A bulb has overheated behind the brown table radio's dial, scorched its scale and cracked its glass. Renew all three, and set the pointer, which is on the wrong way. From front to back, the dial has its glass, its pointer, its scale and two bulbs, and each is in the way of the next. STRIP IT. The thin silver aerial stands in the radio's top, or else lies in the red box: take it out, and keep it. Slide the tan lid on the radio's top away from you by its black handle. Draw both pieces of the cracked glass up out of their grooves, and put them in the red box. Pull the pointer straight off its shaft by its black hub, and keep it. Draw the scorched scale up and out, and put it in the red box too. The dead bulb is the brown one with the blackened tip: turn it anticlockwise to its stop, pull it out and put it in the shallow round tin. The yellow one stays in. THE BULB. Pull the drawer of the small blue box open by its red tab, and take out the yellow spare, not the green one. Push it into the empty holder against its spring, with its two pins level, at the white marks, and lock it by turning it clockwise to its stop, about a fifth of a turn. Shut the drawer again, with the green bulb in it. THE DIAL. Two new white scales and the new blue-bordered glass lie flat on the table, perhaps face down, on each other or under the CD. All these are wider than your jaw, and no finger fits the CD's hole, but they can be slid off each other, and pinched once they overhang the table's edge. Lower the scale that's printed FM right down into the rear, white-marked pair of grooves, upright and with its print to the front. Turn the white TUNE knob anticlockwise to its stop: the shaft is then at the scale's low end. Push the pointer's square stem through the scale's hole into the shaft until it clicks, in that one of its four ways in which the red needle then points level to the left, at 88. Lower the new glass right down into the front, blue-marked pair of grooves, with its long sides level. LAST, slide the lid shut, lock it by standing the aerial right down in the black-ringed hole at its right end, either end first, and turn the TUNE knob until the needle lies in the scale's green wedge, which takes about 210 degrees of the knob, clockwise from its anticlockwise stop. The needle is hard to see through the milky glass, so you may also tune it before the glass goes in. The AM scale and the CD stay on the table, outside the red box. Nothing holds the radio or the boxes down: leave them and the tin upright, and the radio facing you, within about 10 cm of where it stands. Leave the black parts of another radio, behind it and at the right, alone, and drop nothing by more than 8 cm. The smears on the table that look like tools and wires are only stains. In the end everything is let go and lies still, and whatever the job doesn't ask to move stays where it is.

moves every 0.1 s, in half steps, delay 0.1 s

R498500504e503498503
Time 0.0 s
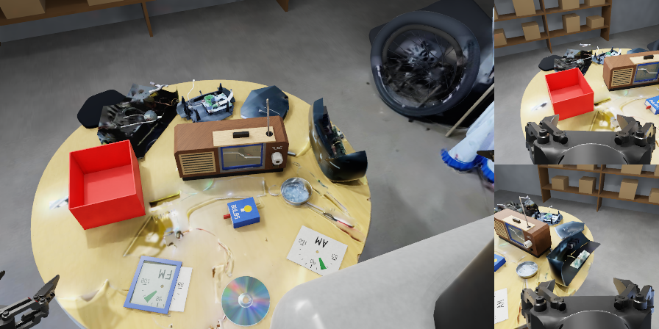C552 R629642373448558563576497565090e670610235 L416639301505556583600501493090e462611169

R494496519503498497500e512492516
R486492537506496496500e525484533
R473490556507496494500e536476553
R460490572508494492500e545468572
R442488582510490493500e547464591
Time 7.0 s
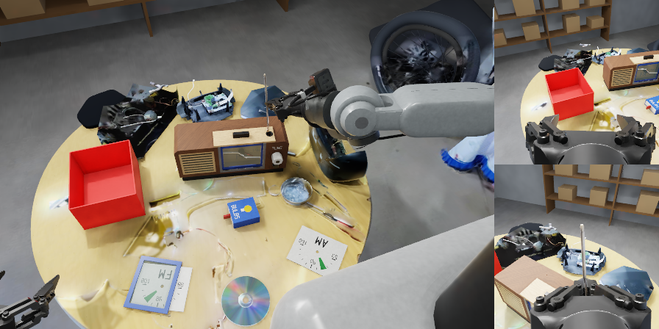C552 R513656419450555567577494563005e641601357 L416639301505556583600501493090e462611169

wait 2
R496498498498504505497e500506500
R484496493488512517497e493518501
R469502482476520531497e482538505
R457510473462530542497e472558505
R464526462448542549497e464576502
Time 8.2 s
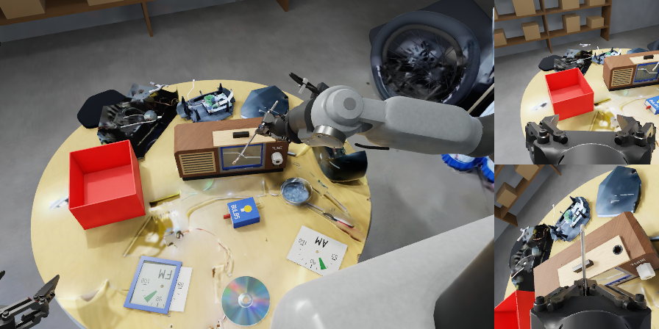C552 R507672397454577544575561473005e630628353 L416639301505556583600501493090e462611169

R488558373421538520497e474578465
R487536390437524514497e481560470
R491520431461514509497e487538479
R492506473485506504497e493518490
R495502491
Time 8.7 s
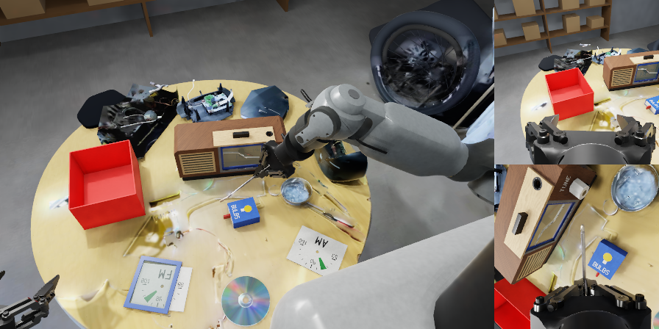C552 R506680376452586516559546434005e626642347 L416639301505556583600501493090e462611169

R497500497
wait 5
R492524492491504500497e491514492
R482582477469516502497e474550469
R472654449443532501497e458586438
R474698414426540498497e451604413
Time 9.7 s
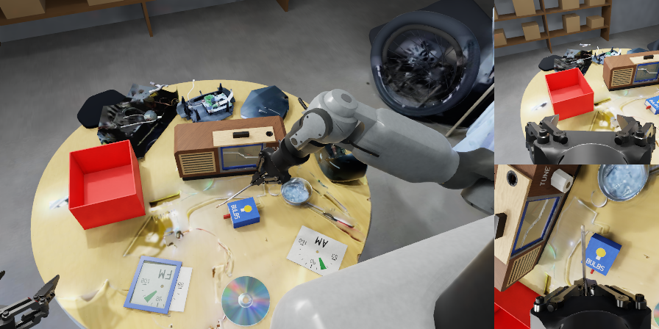C552 R502695372452587505550532419005e622649341 L416639301505556583600501493090e462611169

R483694394430538495497e456596406
R490638413451526496497e469566425
R494560454477512498497e486530463
R496512489494504499497
hold
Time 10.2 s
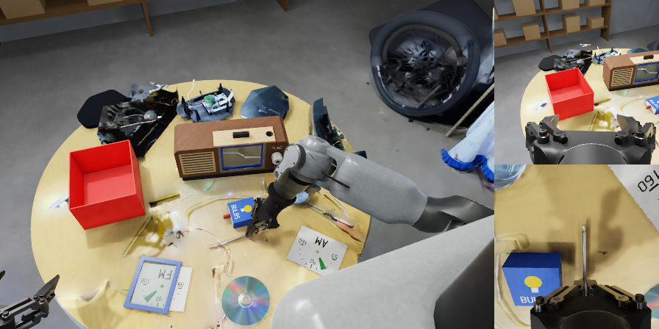C552 R500722356453587483533499406005e616664328 L416639301505556583600501493090e462611169

hold
hold
R497498501502500501521
R499498502502500501521
R500498500500500500516
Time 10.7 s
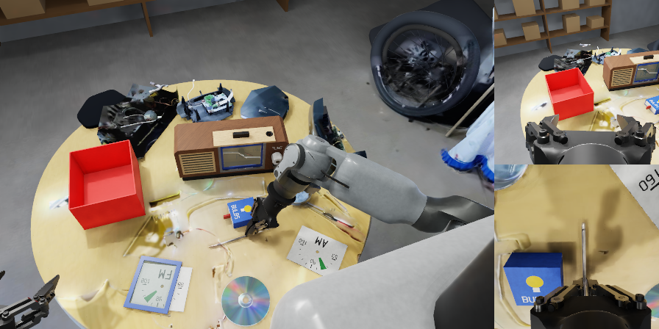C552 R500722357453587484533500406020e615664328 L416639301505556583600501493090e462611169

hold
hold
hold
hold
hold
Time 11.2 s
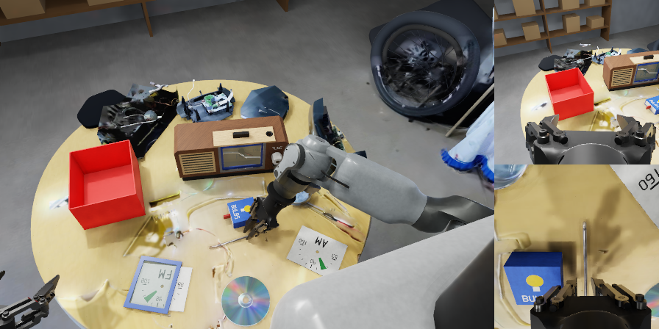C552 R500722357453587483533500406023e616664328 L416639301505556583600501493090e462611169

hold
hold
hold
R511478509506494501500e513490510
R532438523517484501500e539468530
R540428528522482501500e547458536
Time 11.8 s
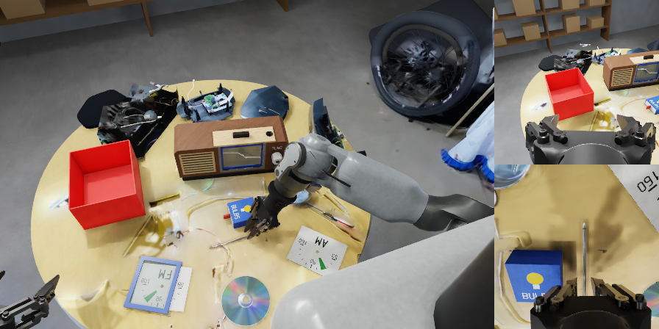C552 R502717358453587484538504407023e617662329 L416639301505556583600501493090e462611169

R526458520513490501500e530474522
R511490505
R504502500
hold
hold
